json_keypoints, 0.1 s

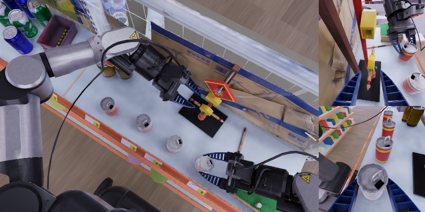R 309 -108 60, -21 84 -50, 97 24 0, 52. L 458 31 145, 0 -89 -45, -100 0 1, 39. Camera 201 4 843, 25 15 -96, 52 -85 0
{"right": {"points": [334.0, -208.8, 119.8, 274.5, -116.2, 60.1, 344.0, -99.1, 60.2]}, "left": {"points": [457.9, 137.9, 199.2, 428.7, 30.5, 145.6, 487.4, 30.8, 145.3]}}

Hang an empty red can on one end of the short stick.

{"right": {"points": [333.3, -208.3, 120.1, 280.8, -113.5, 60.3, 340.1, -100.0, 60.5]}, "left": {"points": [458.0, 138.0, 199.0, 428.0, 30.6, 145.5, 488.0, 30.8, 145.1]}}
